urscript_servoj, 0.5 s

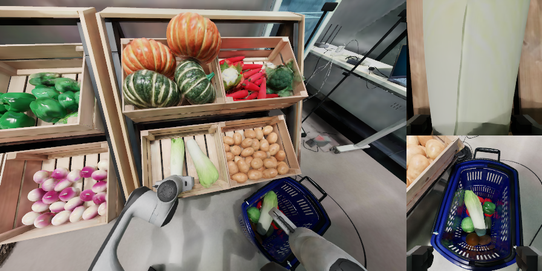R joints -8 -21 16 -108 -8 107 81, 498 -189 605, 36 -18 -92, -45 -89 0, 78. L joints 18 -22 -10 -132 10 132 16, 502 341 455, 34 24 -91, 53 -85 -3, 74. Camera 357 120 1160, 58 25 -78, 43 -90 2
servoj([-0.1399, -0.3687, 0.2765, -1.8842, -0.1385, 1.8744, 1.4127]) # right
rq_move(0) # right
servoj([0.3158, -0.3761, -0.1665, -2.2984, 0.1784, 2.3031, 0.2815]) # left
rq_move(14) # left

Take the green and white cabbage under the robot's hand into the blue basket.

servoj([-0.0893, -0.4475, 0.1789, -1.9761, 0.0898, 1.9579, 1.2755]) # right
servoj([0.2547, -0.4512, -0.1097, -2.1594, 0.0518, 2.0864, 0.3905]) # left
rq_move(149) # left
